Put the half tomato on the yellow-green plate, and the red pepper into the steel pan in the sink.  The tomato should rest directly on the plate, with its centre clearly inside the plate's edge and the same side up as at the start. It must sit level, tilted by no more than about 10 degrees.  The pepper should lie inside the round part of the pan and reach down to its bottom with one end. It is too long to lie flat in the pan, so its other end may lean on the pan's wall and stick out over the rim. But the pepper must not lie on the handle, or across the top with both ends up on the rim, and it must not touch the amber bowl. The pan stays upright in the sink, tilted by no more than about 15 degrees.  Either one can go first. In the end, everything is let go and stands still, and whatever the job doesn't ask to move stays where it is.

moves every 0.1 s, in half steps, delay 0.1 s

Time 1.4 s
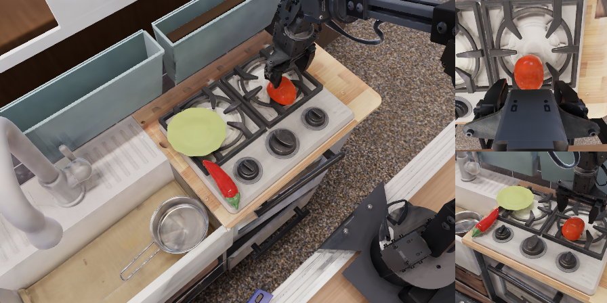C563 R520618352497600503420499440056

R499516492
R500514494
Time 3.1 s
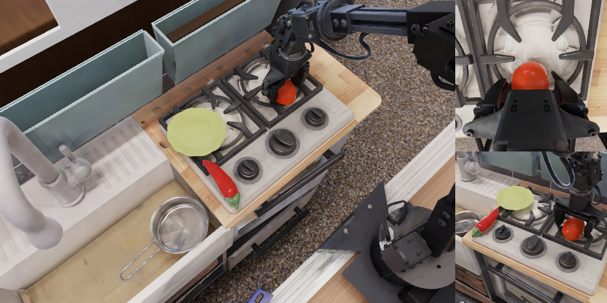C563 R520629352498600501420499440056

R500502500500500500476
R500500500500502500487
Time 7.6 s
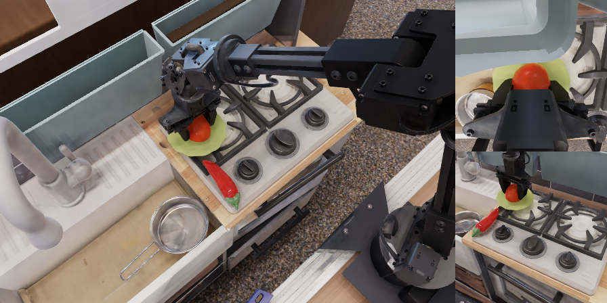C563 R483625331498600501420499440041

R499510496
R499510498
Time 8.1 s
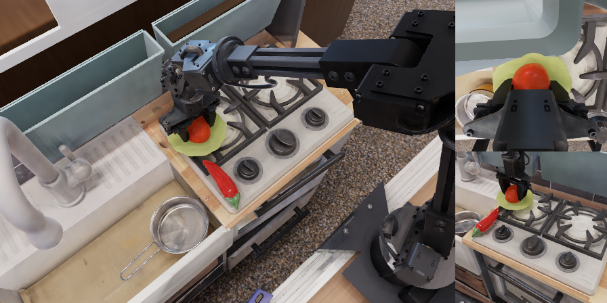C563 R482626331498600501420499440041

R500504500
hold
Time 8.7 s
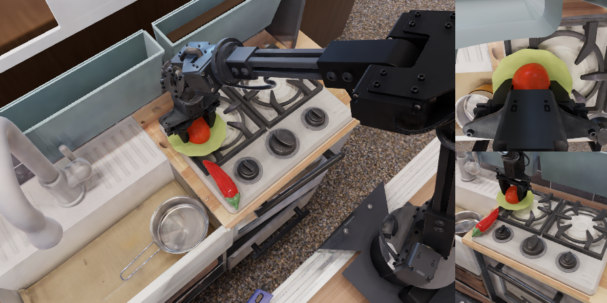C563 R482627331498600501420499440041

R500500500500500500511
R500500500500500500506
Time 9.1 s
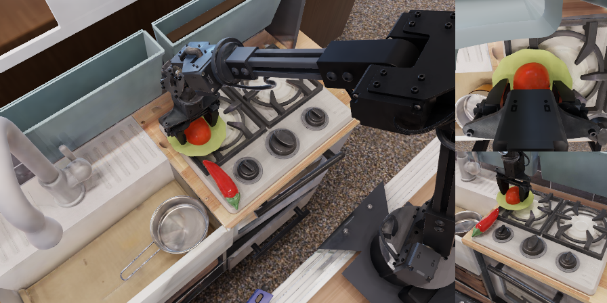C563 R482627331498600501420499440051

hold
R501462497
R502424495
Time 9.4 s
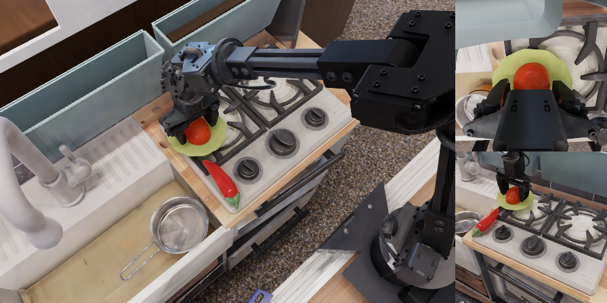C563 R482627331499600501420499440051

R515434471506504504500
R520450452516506513500
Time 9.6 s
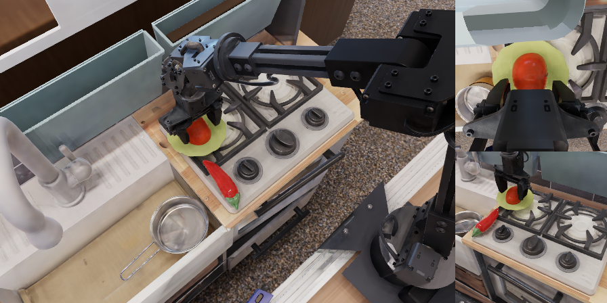C563 R484622329500600500419500442051

R528468440514502510500
R528482438514502510485
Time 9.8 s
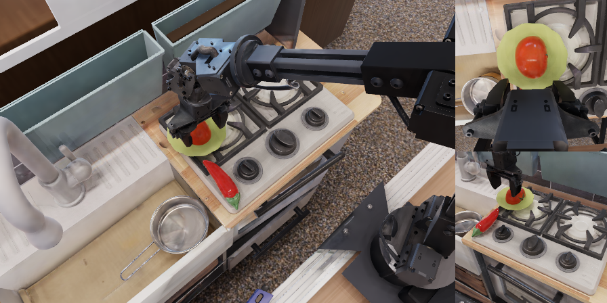C563 R487618324498600505417501444051

R528492438515502511485
R526496439512500510492
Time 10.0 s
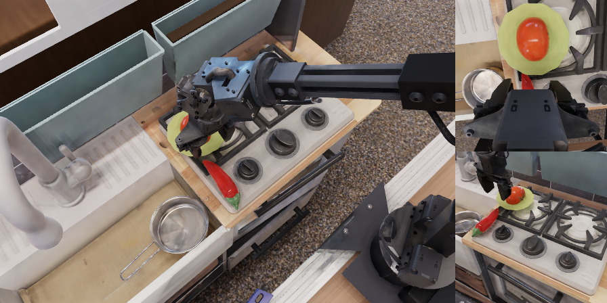C563 R490617318495599510416501446041

R515494460507498508500
R508508476507500508500
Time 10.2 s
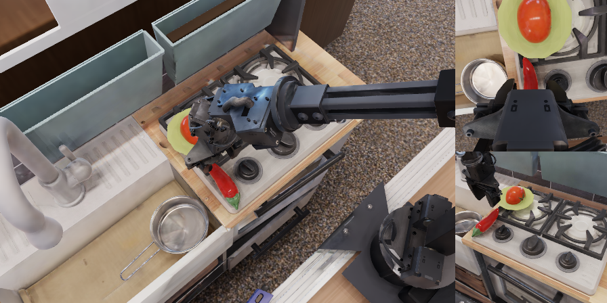C563 R492617313492599513415501447036

R506520483509504507500
R510524481508500503500
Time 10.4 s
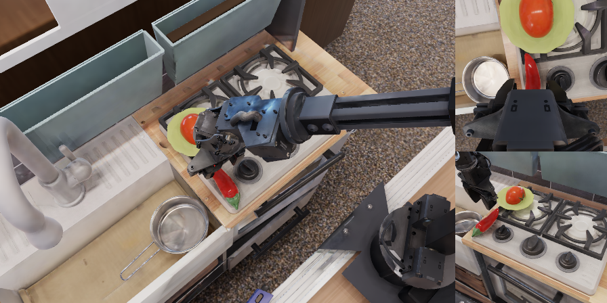C563 R493619311490598517415500448036

R507518485508500505500
R506514487506500504500
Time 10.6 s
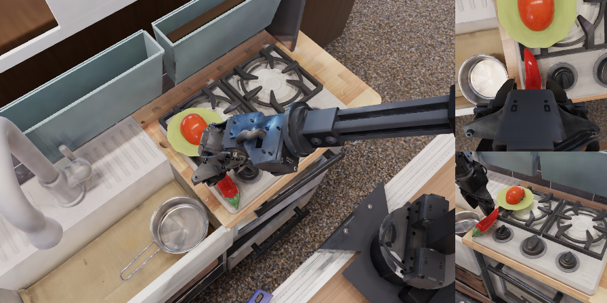C563 R494621309488597520414500449036

R504510488505500502500
R500508496
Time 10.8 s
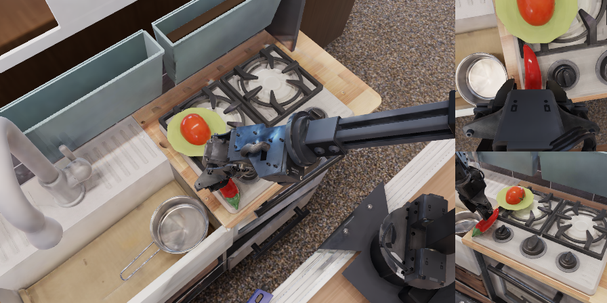C563 R494623308487597522414500449036

R499512498
R500512500
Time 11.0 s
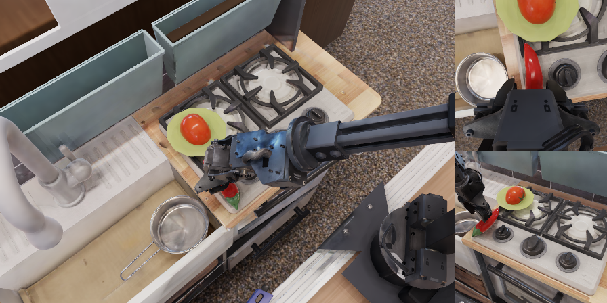C563 R494623308486596523414500450036

R500512500
R502510499
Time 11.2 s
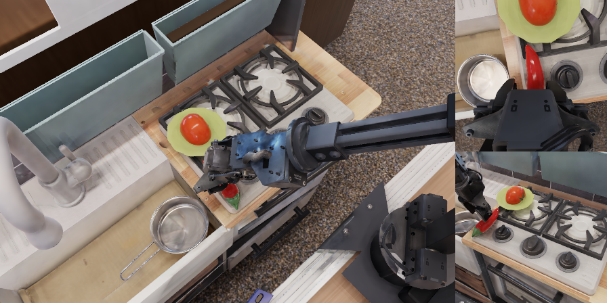C563 R494624308485596523414499450036

R502504499
hold
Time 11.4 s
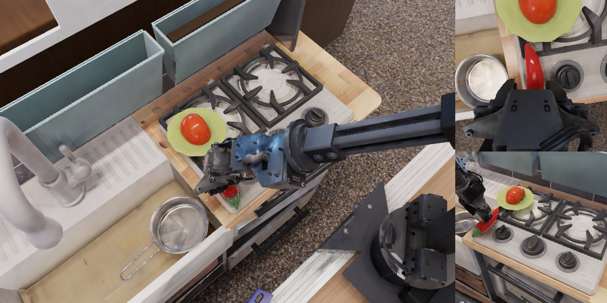C563 R494625308486596523414499450036

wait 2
R500514500
R503526501
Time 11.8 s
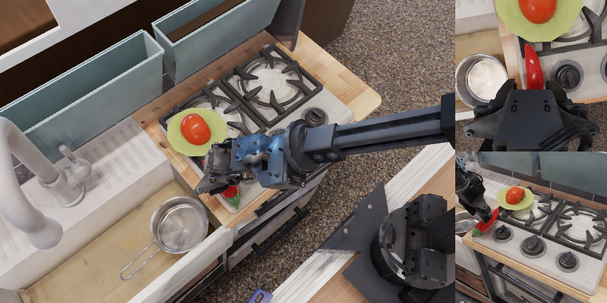C563 R494625308485596523414499450036

R504532500
R504532499
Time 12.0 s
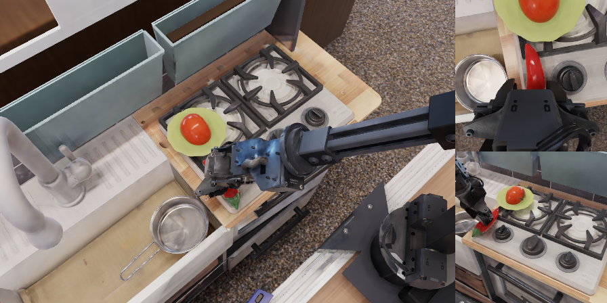C563 R494628308485596524414499449036

R504526499
R504520500
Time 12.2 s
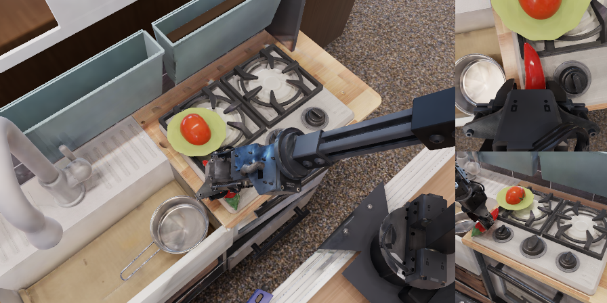C563 R494631308485596524414499449036

R503510501499500498475
R501502502500498500475
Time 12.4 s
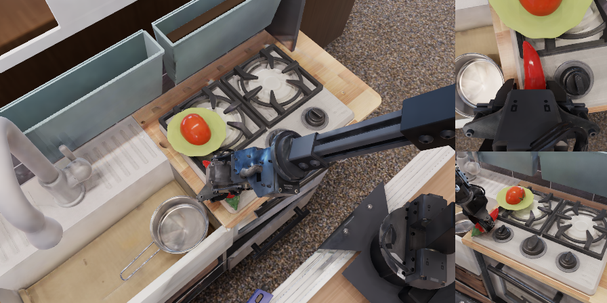C563 R494633308485596523414499449031

R501500502500500500487
R501500502500500500489
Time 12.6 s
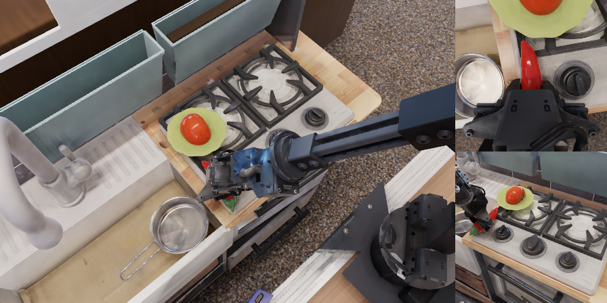C563 R494633308485596523414499449023

R502500499500500500490
R503500501500500500490
R501484502
R500468500
R494450496488510496490
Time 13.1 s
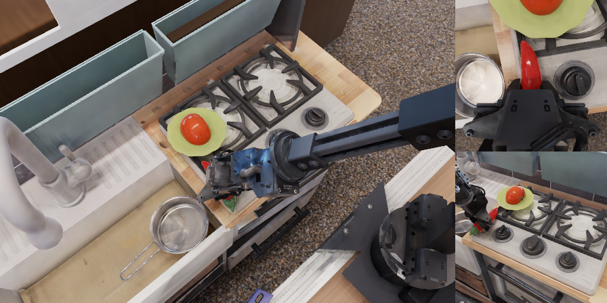C563 R494632308486596523414500449022

R488438490474518493490
R483456496483512500490
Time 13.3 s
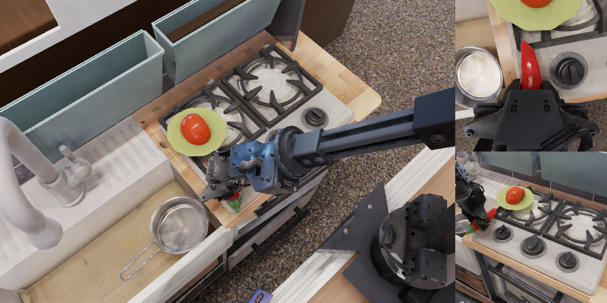C563 R495629306492598517413501451022

R491480504498506505490
R498492501
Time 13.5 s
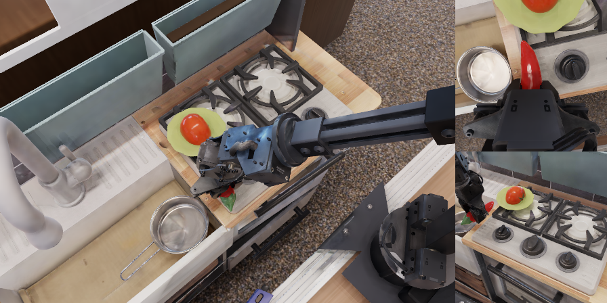C563 R494626306492599513411499454023

R498492501
R498494501
R498494501
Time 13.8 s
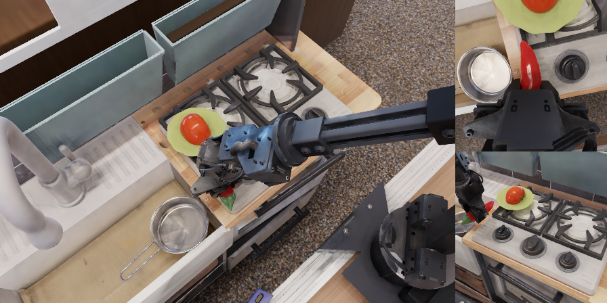C563 R494625306492599513411499454023

R498496501
hold
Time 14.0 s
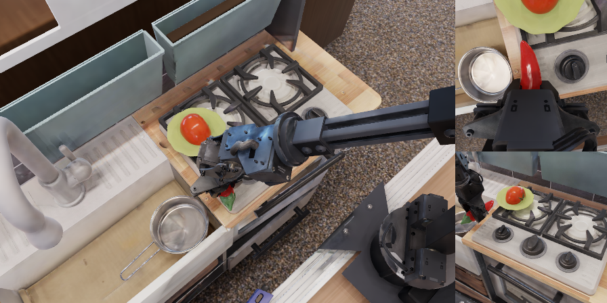C563 R494625306491599513411498454023

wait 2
R487500488486510497490
R473502474473518491490
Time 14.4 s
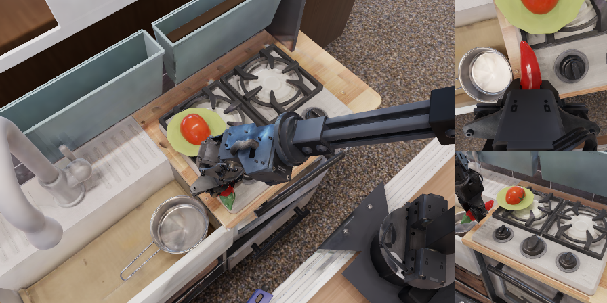C563 R493624305491599512410497456023

R457504467470518490490
R455512460472516487490
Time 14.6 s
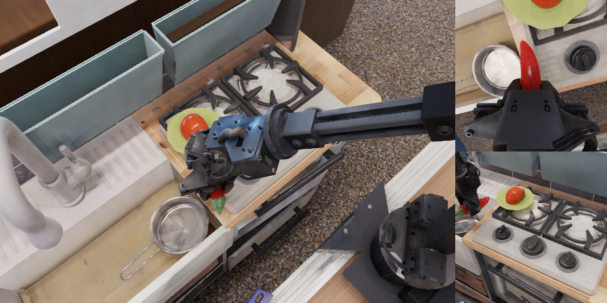C563 R490623303493600503407494464023

R456518457472516489490
R455524455470518490490
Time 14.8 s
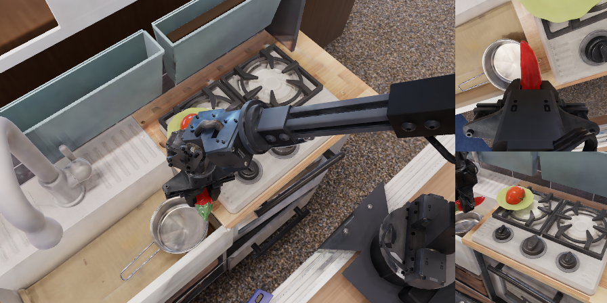C563 R485623300496600493405494470023

R465540460470518488490
R473554470472518487490
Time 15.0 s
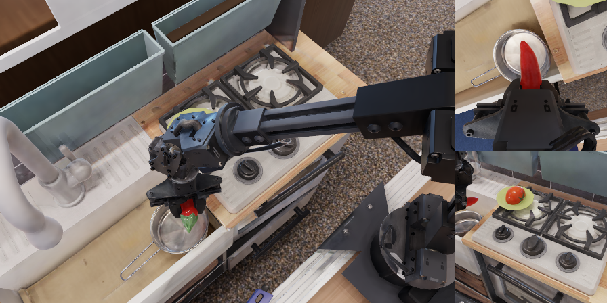C563 R481625296497598482403493478023

R489542483483510489490
R500540494483510489490
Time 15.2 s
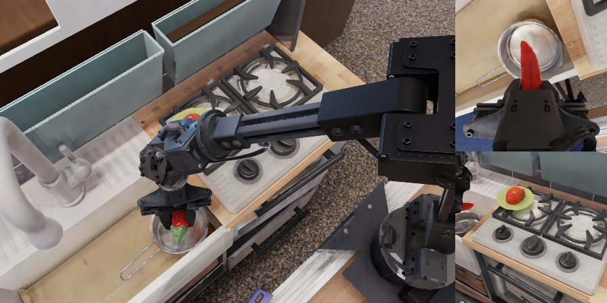C563 R478630293499596473402495483022

R500542496479512491490
R502544499482512492490
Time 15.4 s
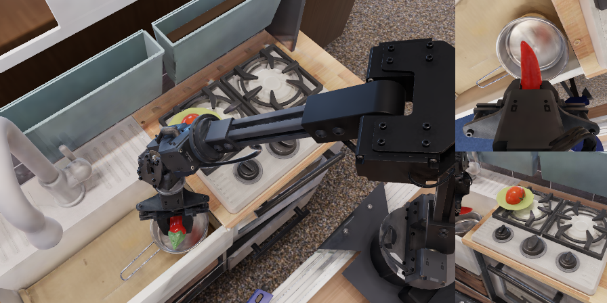C563 R478633291500595467401496488022

R505530502489508494490
R505524502
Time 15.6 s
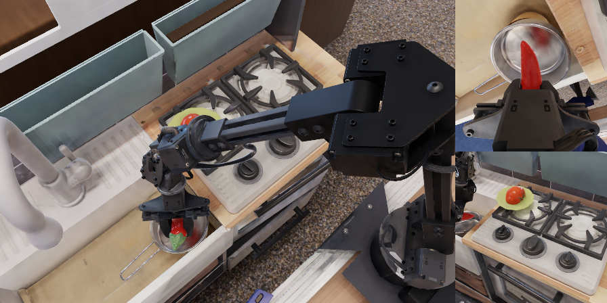C563 R478636291501593462400498492022

R502524499
R502526499
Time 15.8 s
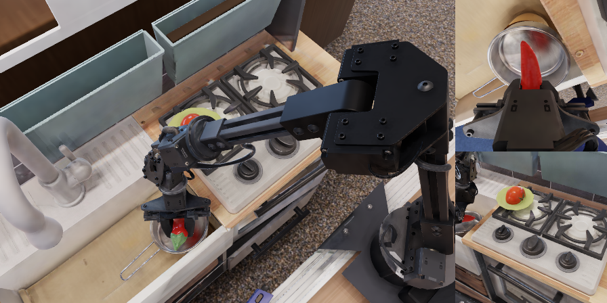C563 R478638291502592461400499492022

R502524499
R502520499
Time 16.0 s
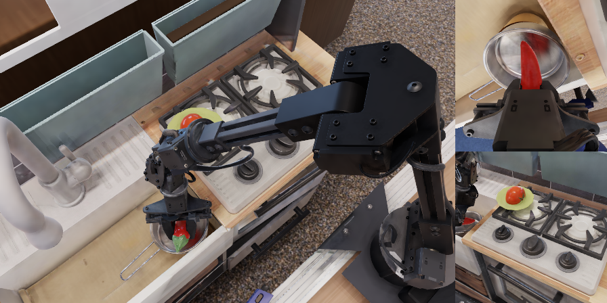C563 R479639291503592460400500492022

R500518500
R500520500
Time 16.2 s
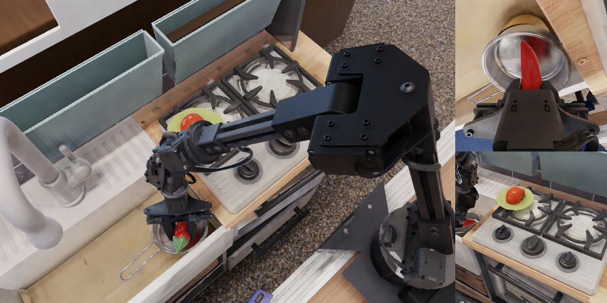C563 R479641291503592460400500492022

R500522500
R500516500
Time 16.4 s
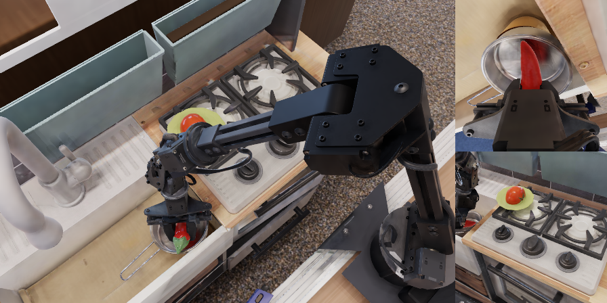C563 R479642291503592460400500492022

R500510500
R500508500
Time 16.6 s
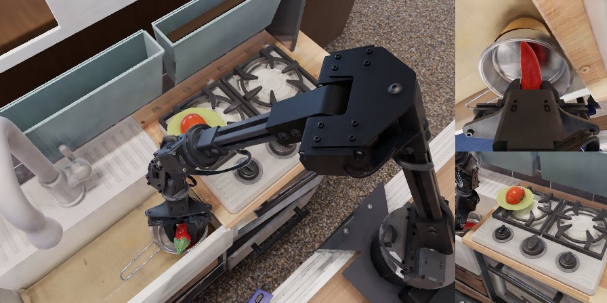C563 R479643291504591460400501492022

R500508500
R500504500
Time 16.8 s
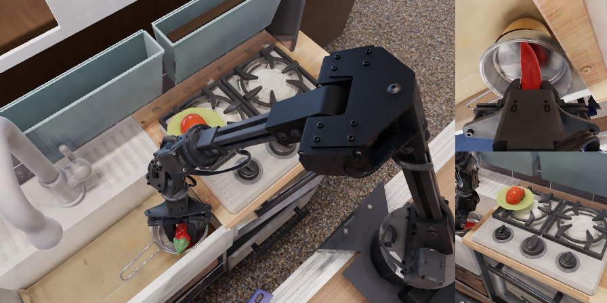C563 R479643291503592460400500492022

hold
R502504499
hold
R502502499500498500515
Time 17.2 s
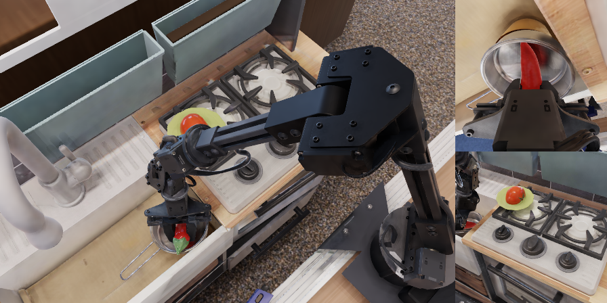C563 R478643291503592460400500492022

R503502501500500500515
R502500499500500500510
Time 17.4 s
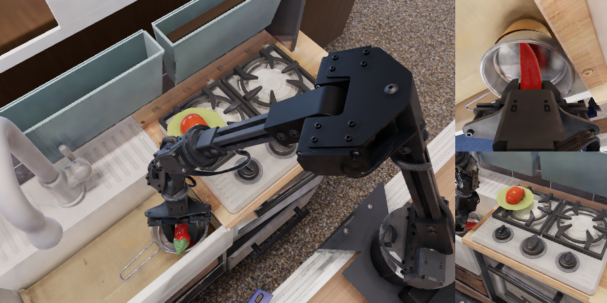C563 R478644291503592460400500491031

hold
hold
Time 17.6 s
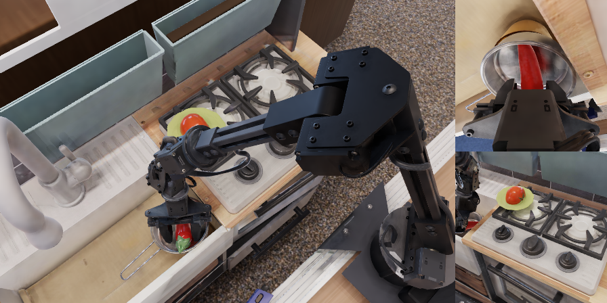C563 R478644291503592460400500491036

hold
R500480504
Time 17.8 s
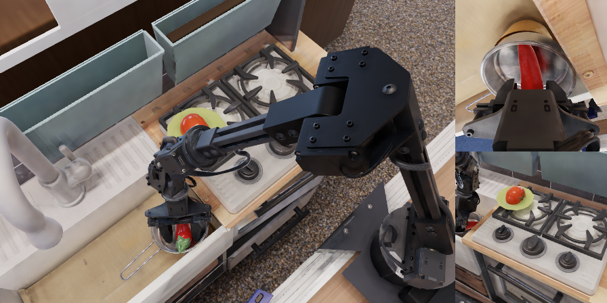C563 R478644291503592460400500491036

R499460509
R498436516
R496412519
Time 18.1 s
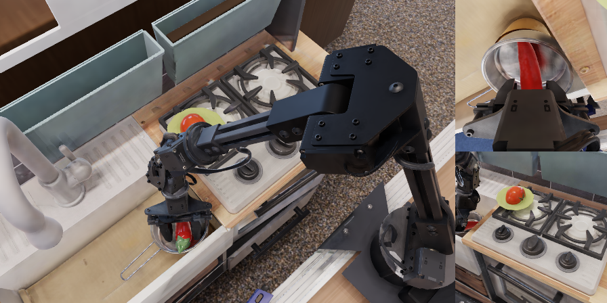C563 R479641291504591459400500491036

R494408524503502501519
R497410525504502500519
